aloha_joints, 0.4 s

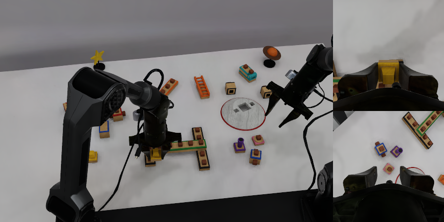R joints -9 100 -54 29 57 20, 279 -249 148, -4 40 -92, 71 66 25, 43. L joints -43 113 -58 4 39 -44, 244 103 73, 2 0 -100, 3 100 0, 31. Camera -489 151 1047, 68 -7 -73, -11 -99 0
[-0.744, 1.977, -1.004, 0.075, 0.685, -0.764, 0.31, -0.161, 1.751, -0.935, 0.505, 0.988, 0.348, 0.44]

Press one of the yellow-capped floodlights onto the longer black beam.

[-0.867, 2.073, -1.201, 0.049, 0.802, -0.879, 0.00, -0.161, 1.751, -0.935, 0.505, 0.988, 0.348, 0.44]
